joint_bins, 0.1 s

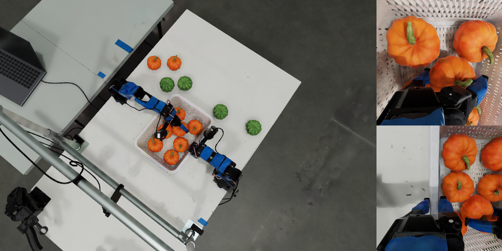R joints -1 -28 33 74 3, -12 -131 101, -1 21 -98, -6 98 21, 15. L joints -8 50 -49 74 -1, 39 -1 51, 3 -26 -96, 6 -96 26, 73. Camera -167 -240 1282, 19 16 -97, 64 -77 0

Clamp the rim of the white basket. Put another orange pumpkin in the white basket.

128 128 128 128 128 0 128 130 130 123 129 76
